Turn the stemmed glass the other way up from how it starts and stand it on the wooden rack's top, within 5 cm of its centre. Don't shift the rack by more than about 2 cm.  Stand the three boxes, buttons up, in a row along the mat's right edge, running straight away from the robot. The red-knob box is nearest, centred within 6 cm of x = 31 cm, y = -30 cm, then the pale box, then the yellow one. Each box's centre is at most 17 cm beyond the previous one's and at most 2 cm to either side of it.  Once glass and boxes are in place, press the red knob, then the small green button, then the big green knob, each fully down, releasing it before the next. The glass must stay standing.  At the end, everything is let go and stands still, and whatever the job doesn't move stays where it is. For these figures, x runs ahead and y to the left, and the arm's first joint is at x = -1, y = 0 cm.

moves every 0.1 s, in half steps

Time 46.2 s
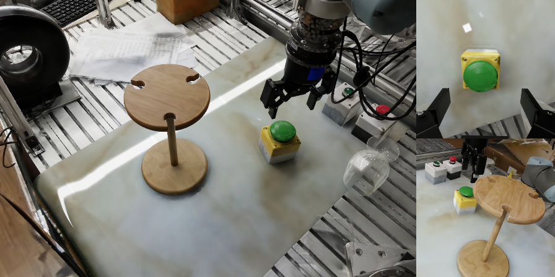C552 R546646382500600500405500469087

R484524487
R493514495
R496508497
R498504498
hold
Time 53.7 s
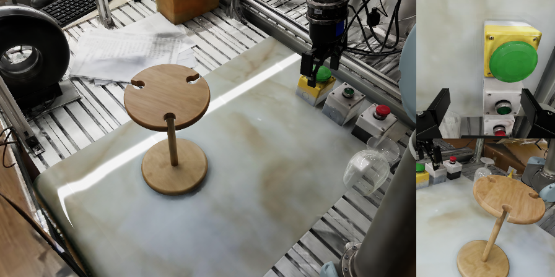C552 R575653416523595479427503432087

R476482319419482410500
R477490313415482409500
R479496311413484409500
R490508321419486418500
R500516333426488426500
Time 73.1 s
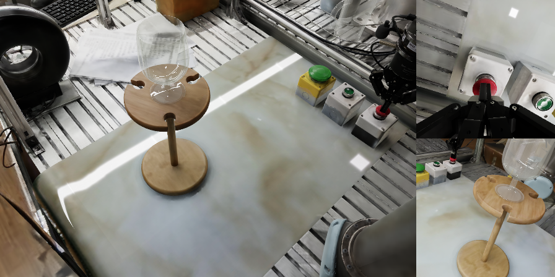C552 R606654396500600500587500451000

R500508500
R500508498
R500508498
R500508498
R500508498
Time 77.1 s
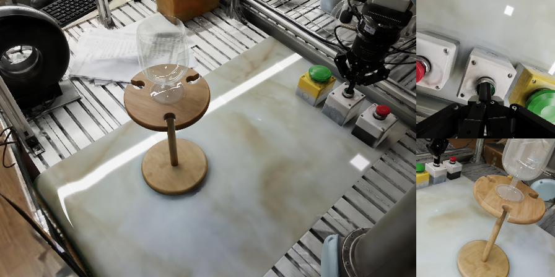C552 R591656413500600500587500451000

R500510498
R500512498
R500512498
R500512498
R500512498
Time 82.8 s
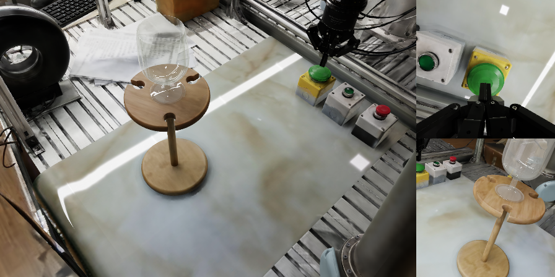C552 R576649430500600499587499451000

R500380500502500500540
R500414500500500500540
R500444500500500500540
R500468500500500500540
R500482500500500500540
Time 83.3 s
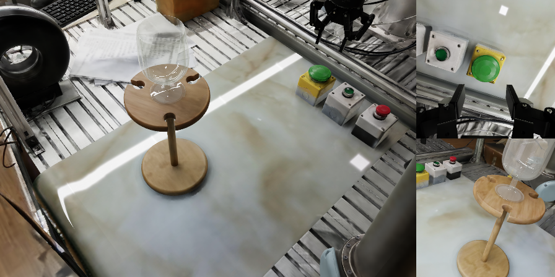C552 R576635430500600500587500451062

R500492500502500500533
R500494500502500500518
R500496500502500500507
R502498502500500500506
hold
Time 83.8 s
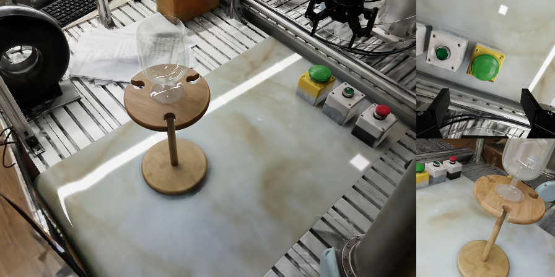C552 R576634430500600500587500451087

hold
hold
hold
hold
hold
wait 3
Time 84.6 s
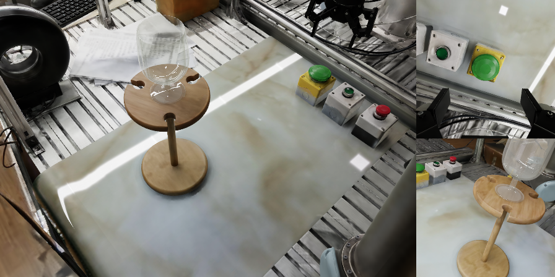C552 R576634430500600500587500451087

hold
hold
hold
hold
hold
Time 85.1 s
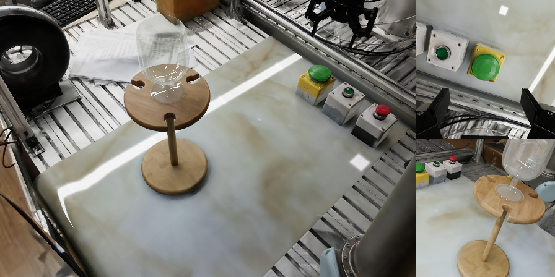C552 R576634430500600500587500451087

hold
hold
hold
hold
hold
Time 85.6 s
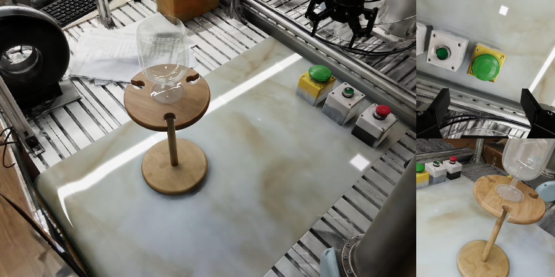C552 R576634430500600500587500451087

done
